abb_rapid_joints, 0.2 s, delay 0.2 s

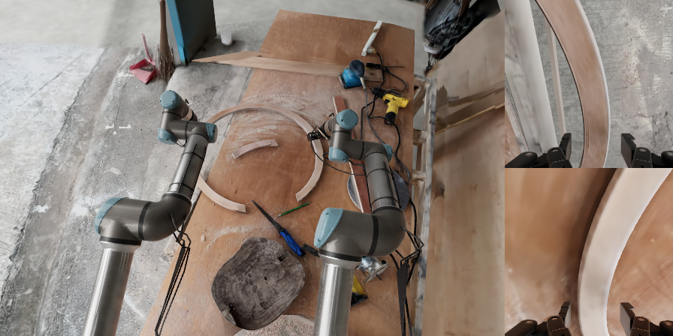R joints 83 -23 40 -130 -76 -22, 976 -222 34, 40 21 -89, -32 94 7, 58. L joints 86 -18 25 -116 -98 12, 976 329 42, 31 -17 -94, 31 95 -7, 57. Camera 82 14 1151, 53 4 -84, 7 -100 0
T_ROB_R: MoveAbsJ [83.2,-23.4,39.9,-129.5,-75.5,-21.7], vmax, fine, tool0;
T_ROB_R: g_MoveTo 58.0;
T_ROB_L: MoveAbsJ [86.1,-17.6,25.0,-115.7,-98.4,12.3], vmax, fine, tool0;
T_ROB_L: g_MoveTo 57.2;

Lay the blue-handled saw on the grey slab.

T_ROB_R: MoveAbsJ [82.4,-43.6,63.4,-125.8,-74.8,-28.3], vmax, fine, tool0;
T_ROB_R: g_MoveTo 57.7;
T_ROB_L: MoveAbsJ [89.4,-36.0,45.4,-117.4,-99.5,15.6], vmax, fine, tool0;
T_ROB_L: g_MoveTo 57.6;
